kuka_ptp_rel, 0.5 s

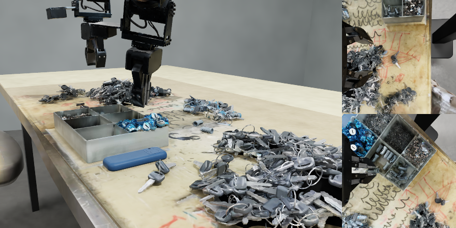R joints -87 -26 116 -117 -24 44 36, 341 -4 77, 0 21 -98, 79 60 13, 12. L joints -105 67 -128 -113 -28 -40 -57, 341 282 136, 0 -1 -100, 1 100 -1, 68. Camera 6 -637 226, 54 81 -25, 83 -55 1

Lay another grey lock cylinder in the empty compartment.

R: PTP_REL {A1 0.30, A2 -1.13, A3 1.46, A4 -3.31, A5 2.62, A6 -0.92, A7 -1.68}
R: GRIP(0.0)
L: GRIP(69.8)
